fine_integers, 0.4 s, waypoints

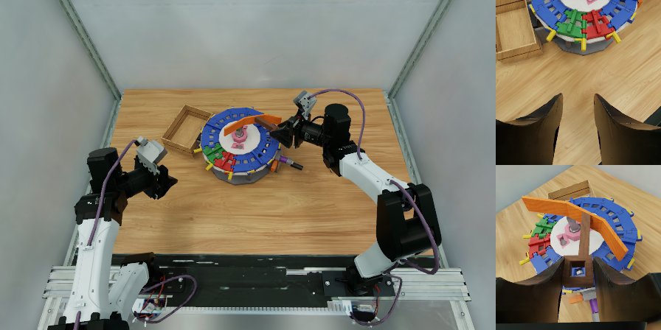R 401 -68 213, 50 85 -17, 82 -53 -20, 34. L 244 238 212, 68 -56 -48, -64 -77 1, 39. Camera -142 -3 941, 50 2 -86, 2 -100 -2
40148,-6778,21336,-17967,-7899,-13419,3395,24403,23784,21226,22923,-8215,13601,3886

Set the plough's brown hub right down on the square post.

40864,-4721,22782,-16829,-10126,-13833,1714,24369,23779,21307,22902,-8238,13666,3973
